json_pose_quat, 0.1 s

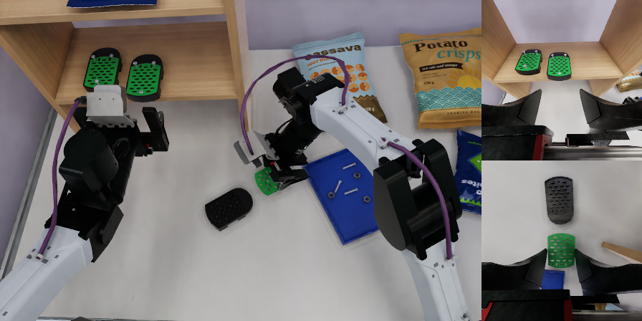R 361 -6 62, -31 57 -76, 88 48 0, 60. L 399 244 241, 99 -2 -12, -2 -100 0, 83. Camera -14 -12 852, 46 9 -88, 4 -100 -8
{"right": {"position": [0.361, -0.006, 0.062], "rotation": [0.295, -0.480, -0.807, -0.176], "gripper": 0.060}, "left": {"position": [0.399, 0.244, 0.241], "rotation": [0.008, 0.748, -0.007, 0.664], "gripper": 0.083}}

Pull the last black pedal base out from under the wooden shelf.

{"right": {"position": [0.354, 0.003, 0.065], "rotation": [0.339, -0.446, -0.809, -0.177], "gripper": 0.019}, "left": {"position": [0.399, 0.244, 0.242], "rotation": [0.008, 0.747, -0.006, 0.664], "gripper": 0.082}}
